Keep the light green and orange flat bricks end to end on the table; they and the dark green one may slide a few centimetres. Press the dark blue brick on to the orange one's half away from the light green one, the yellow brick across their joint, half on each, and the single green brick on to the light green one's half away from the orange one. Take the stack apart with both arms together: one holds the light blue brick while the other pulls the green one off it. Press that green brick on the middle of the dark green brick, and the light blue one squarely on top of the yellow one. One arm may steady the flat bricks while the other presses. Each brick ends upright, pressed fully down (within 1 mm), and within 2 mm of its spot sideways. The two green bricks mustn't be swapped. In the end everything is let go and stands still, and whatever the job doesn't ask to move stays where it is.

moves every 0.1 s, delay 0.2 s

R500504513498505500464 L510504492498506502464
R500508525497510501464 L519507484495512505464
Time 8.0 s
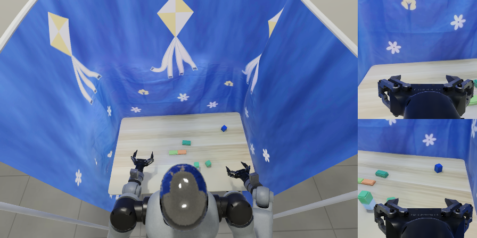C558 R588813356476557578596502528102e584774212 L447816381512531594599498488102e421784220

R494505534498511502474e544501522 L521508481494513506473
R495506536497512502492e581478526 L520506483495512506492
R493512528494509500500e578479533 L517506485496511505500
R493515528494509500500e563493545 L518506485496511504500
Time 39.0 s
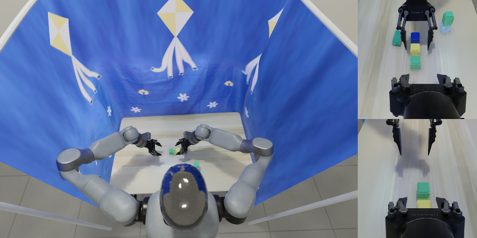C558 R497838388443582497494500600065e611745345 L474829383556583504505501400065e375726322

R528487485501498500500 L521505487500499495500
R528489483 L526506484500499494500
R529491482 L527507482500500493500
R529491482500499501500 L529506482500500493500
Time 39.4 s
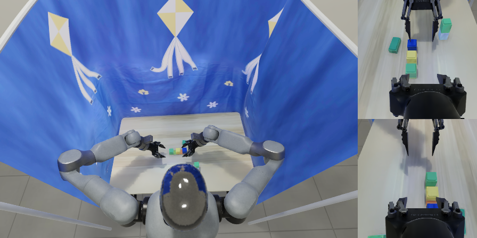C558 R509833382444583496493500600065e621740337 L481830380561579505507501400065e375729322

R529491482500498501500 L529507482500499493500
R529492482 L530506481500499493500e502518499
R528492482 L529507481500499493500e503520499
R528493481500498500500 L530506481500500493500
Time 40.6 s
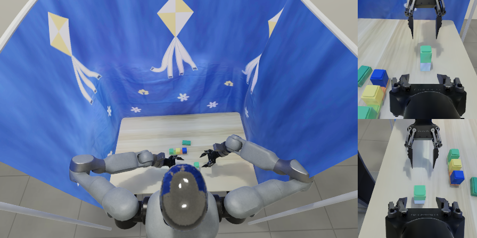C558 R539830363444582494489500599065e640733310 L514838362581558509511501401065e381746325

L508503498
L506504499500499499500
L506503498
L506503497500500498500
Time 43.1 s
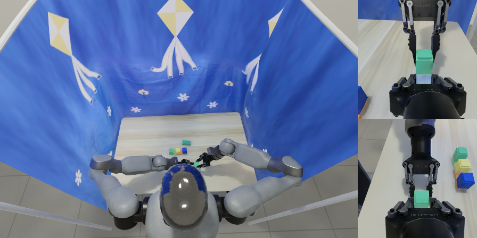C558 R531839361443582493488499599031e636738316 L535850362583554510512501401031e396763332

R502493500
R501487500
R500483500 L498502500
R498480501e504499492 L496504501
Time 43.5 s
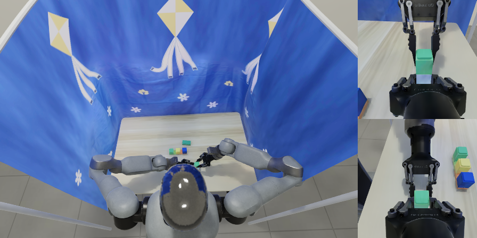C558 R532838361445583493488501599031e637737316 L536849362584553510511501401031e396763332

R496477502e504499492 L494507502
R494476505 L492511502499499503490
R496479507 L496505500
R497487520501502501490
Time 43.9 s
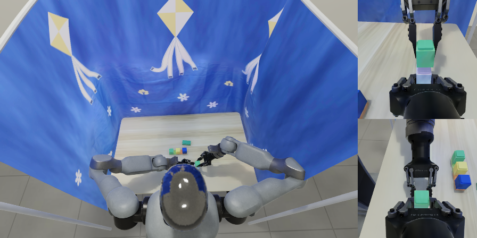C558 R531831361444583493488501599031e637736314 L534850362583554510512500401031e396763332

R495491532501504501490
R497495529501503500490
R496498529501503500490 L500493500
R495501534500504500490 L500487500
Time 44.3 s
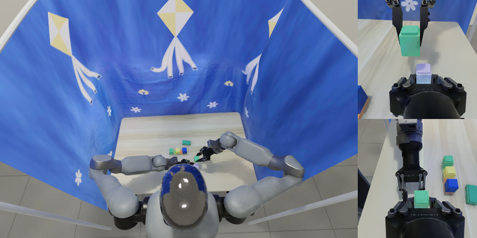C558 R530828370444583495491500600031e635736318 L534850362583554510512500401031e395762332

R495502536500504500490 L500483501
R496502537500505500490e488512516 L493478506
R496503538500505500490e487513516 L484474511500501499490
R495504536501504501490 L482474514
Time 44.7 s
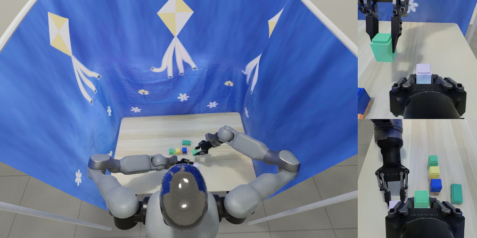C558 R528829383444583498497500600031e631739325 L533845362583555510512500401031e393759332

R495505534501504501490 L480479515501501499490
R495505533500504500490 L476484516
R494505533500504500490 L472486521501501500490
R496503522 L483491515
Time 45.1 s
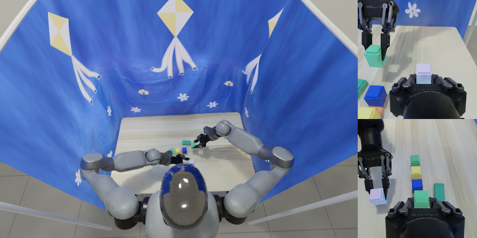C558 R526831395444583501502500600031e626742330 L524838367583555509510500401031e388754330

R495506518500503500490 L483492515e492498491
R493510518 L476491515e490497488
R491513519500503501490 L469491523500500499490
R495508513 L481493516
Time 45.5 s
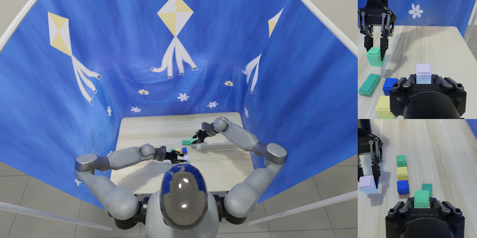C558 R524834404444583503506500600031e621744336 L515835373583555507509500400031e384750327

R496507505 L482493516
R494507503 L476491516
R494510502 L470491523501500500490
R496507501 L481493517
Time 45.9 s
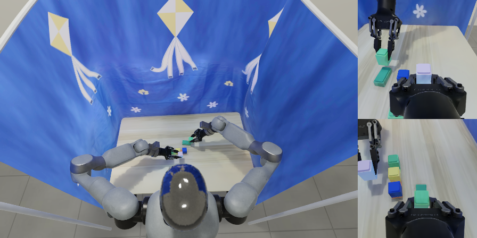C558 R522838408444583505508500600031e618747339 L504833379583555506508499400031e380747324

R499503501 L485494514
L485494511501501499490
L484495514e498502496
L488495512e499503497
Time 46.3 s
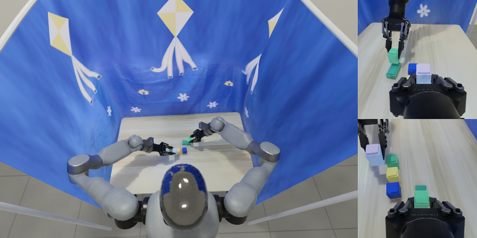C558 R521840409444582505508500600031e616748339 L497831384583555506507499400031e379745323

L491497508
L492497507
L495497505
L500498505
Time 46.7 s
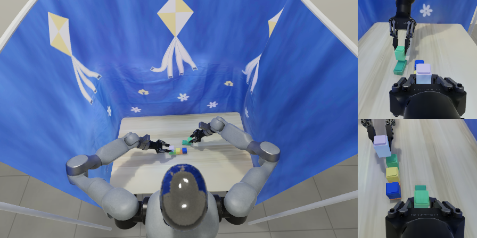C558 R521840409443582505508500600031e616748339 L491830388583555506507500400031e378745322

L503501503
L505502503
L506503502
L505502502
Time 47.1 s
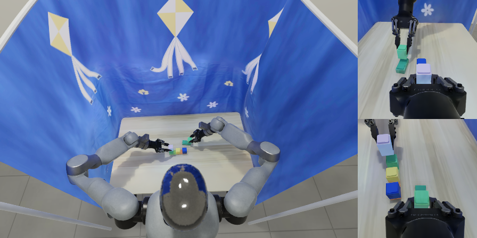C558 R521840409443582505508500600031e616748339 L491831389583555506508500400031e379745322

L504501501
L502499501
L502499500
L502499500
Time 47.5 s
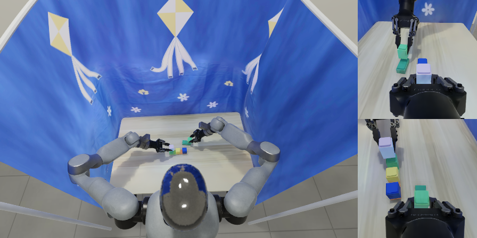C558 R521840409443582505508500600031e616748339 L492832390583555507508500400031e379746323

L502498499
L502499499
hold
R493502500 L509501500
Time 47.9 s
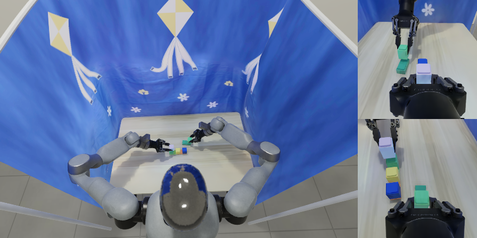C558 R521840409443582505508500600031e616748340 L492832390583555507508500400031e380747324

R486504500500500501490 L517503500
R486505499 L522506499500501500490
R490505500500500502490 L522508499
R495504501 L516509499
R498504502 L509510500
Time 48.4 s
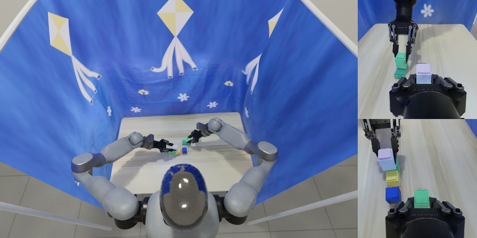C558 R516842408442582505508500600031e614750341 L501834390584554506507501400031e383749326

R498502501 L503508501
R498502499 L501505501
R501502501 L498504502
R503502503 L497504502
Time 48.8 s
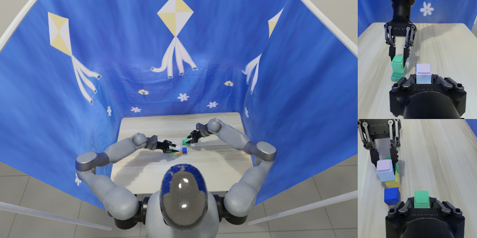C558 R516843409442581505508500600031e613751341 L503836390584554506507501400031e385751328

R501502500 L500503499
R498502497 L503502496
R499502498 L500502498
R503503501 L497502502
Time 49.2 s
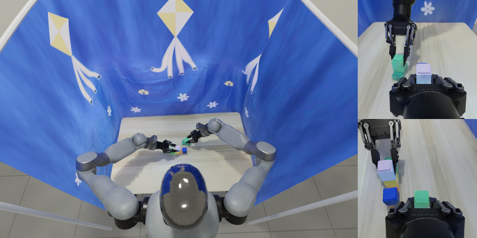C558 R515843409441581505508499600031e613751341 L503837390584554507507501400031e385751328

R503504501 L498502501
R501505499 L501503499
R501506499 L500504500
R501506499 L498505500
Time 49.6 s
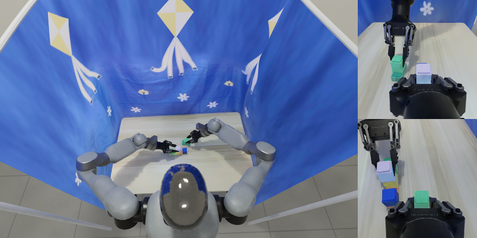C558 R515844409441581505508500600031e613751341 L503837390584554506507501400031e386751328

R502505499 L498506500
R502505499 L498508499
R502503499 L498506499e501506498
R502500499 L498504499
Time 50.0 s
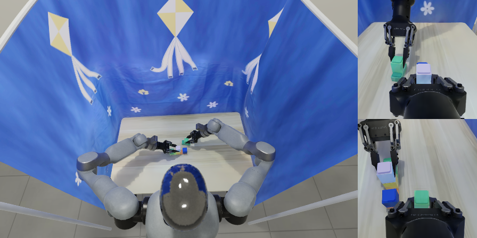C558 R515844409441581505508499600031e613752341 L503838390584554506507501400031e386752329

R502501499 L498502499
R502501499 L498501499
R502501500
R502501500 L498501500
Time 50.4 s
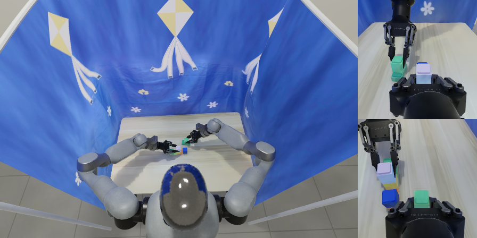C558 R515844409441581505508500600031e613751341 L504838390584554506507501400031e386753328

R502501499 L498501500
R502501499 L498501500
L498501500
L498501500
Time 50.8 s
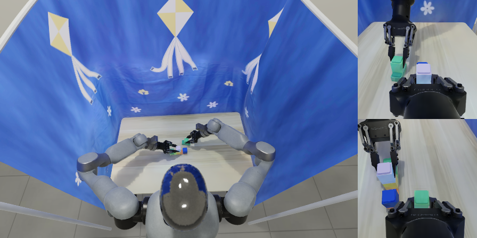C558 R515844409441581505508500600031e613751341 L504838390584554506507501400031e386753328

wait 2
R500500500500500500522 L499500500500500500522
R500499500500500500522 L499499500500500500522
R500499500500500500519 L500499500500500500519
R498497501500500500506 L502498500500500500506
R503490500 L497491500
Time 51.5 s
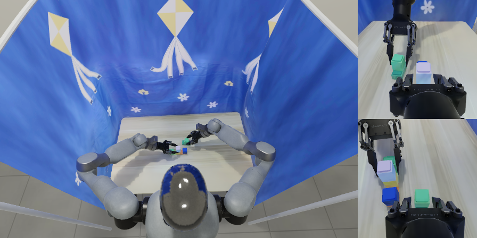C558 R516845409442581505508500600051e613751341 L503839390583555506507500400051e385752328

R507482500 L491484500
R516472501 L482475500
R520465501 L479467499
R521461502 L478464500
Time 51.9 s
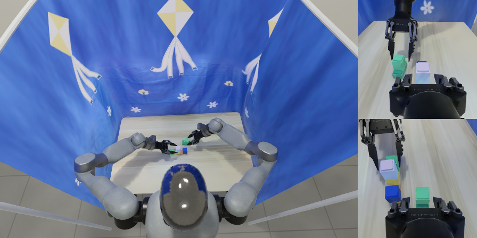C558 R519841408443582504508501600052e616749339 L499835390583555506507500400052e383750326

R520462501 L479465499
R510476501 L488479500
R501489502e503501496 L499492501
R497496500 L503499498e501505499
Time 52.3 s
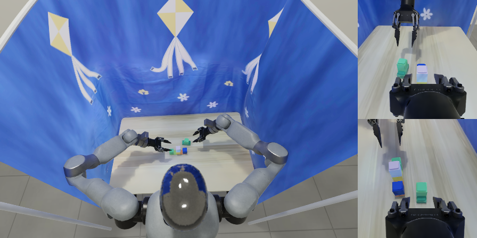C558 R529828408443582505508500600052e622743335 L489822390583555507507501400052e377743320

R497497501 L503499499
R498498501 L503498500
R498498501 L502498500
R498498501 L502499500
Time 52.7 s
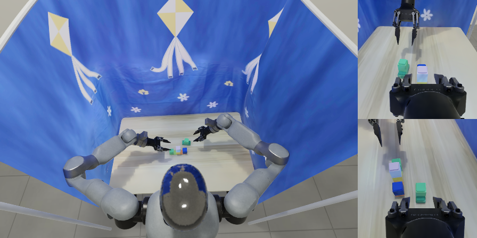C558 R528827408442582505508500600052e623743334 L489822390583555506507501400052e376744319

R498498500
hold
hold
hold
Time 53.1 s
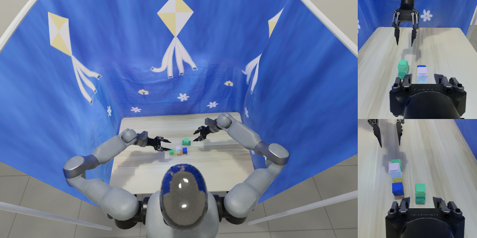C558 R528827408442581505508500600052e623743334 L490822389583555506507500400052e376744319

hold
hold
hold
hold
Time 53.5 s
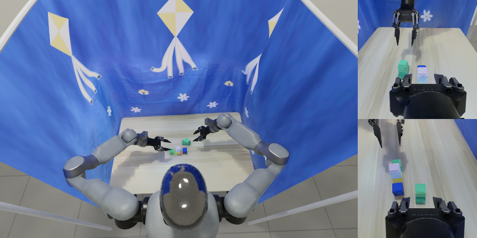C558 R528827408442581505508500600052e623743334 L490822389583555506507501400052e376744319

hold
hold
hold
hold
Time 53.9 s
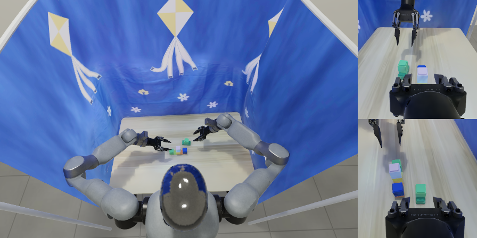C558 R528827408442581505508500600052e623743334 L490822389583555506507501400052e376744319

hold
hold
hold
hold
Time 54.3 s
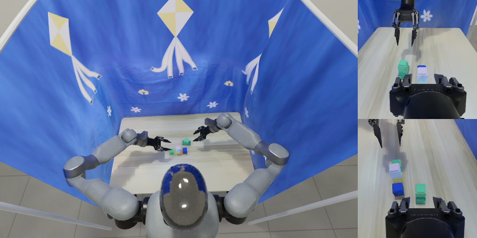C558 R528827408442581505508500600052e623743334 L490822389583555506507501400052e376744319

done
